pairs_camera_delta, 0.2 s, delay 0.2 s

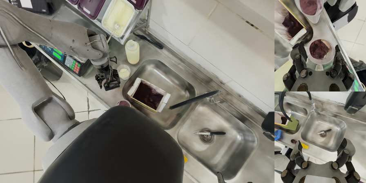R 407 358 643, 24 -67 70, 95 29 -5, 121. L -147 -38 820, 13 61 78, -94 31 -9, 88. Camera 936, 0 -17 -99

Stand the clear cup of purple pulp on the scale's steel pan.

L: position x=-31 y=-66 z=-44 rotation rx=+3.1 ry=-7.6 rz=-29.8 grip=-23
